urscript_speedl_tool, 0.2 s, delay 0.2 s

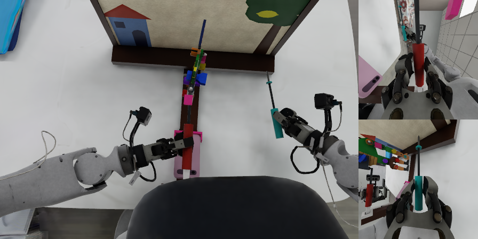R 282 917 170, -59 48 65, 69 71 10, 21. L 24 827 83, 96 1 28, 1 -100 1, 26. Camera 1072, 0 99 17, 100 0 0

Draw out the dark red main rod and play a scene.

speedl(in_tool([0.000, 0.000, 0.000, 0.00, 0.00, 0.00]), a=5) # right
rq_move(255) # right
speedl(in_tool([0.038, 0.053, -0.056, 0.10, 0.03, 0.05]), a=5) # left
rq_move(255) # left
